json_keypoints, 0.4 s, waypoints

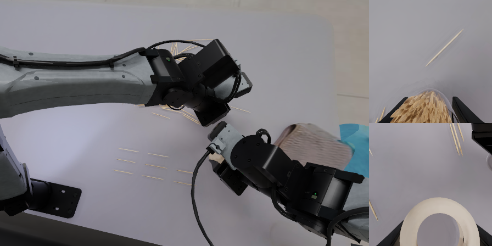R 169 -21 40, 35 58 -73, 86 -51 1, 49. L 288 1 36, 26 -36 -90, -81 -59 1, 39. Camera 47 -9 550, 34 16 -93, 19 -98 -10
{"right": {"points": [126.3, -90.8, 127.8, 139.0, -3.2, 39.8, 198.3, -38.0, 40.6]}, "left": {"points": [256.8, 44.3, 143.4, 264.0, -16.1, 35.9, 311.2, 18.4, 35.6]}}

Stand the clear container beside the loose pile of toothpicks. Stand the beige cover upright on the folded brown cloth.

{"right": {"points": [136.3, -155.7, 191.6, 167.8, -68.0, 109.9, 216.2, -106.7, 110.5]}, "left": {"points": [259.2, 42.6, 147.3, 269.3, -17.1, 40.5, 310.7, 12.9, 39.9]}}
